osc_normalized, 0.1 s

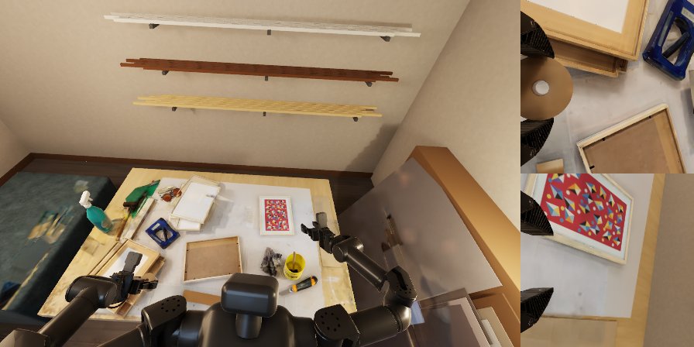R 585 -296 124, 75 23 -62, 28 -96 -1, 60. L 221 487 136, 41 -6 -91, -14 -99 1, 68. Camera -122 -14 1241, 70 1 -71, 5 -100 4

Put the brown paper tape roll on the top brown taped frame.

[0.000, 0.000, 0.000, 0.000, 0.000, 0.000, -0.14, -0.044, 0.173, -0.003, 0.006, 0.004, 0.079, 0.48]
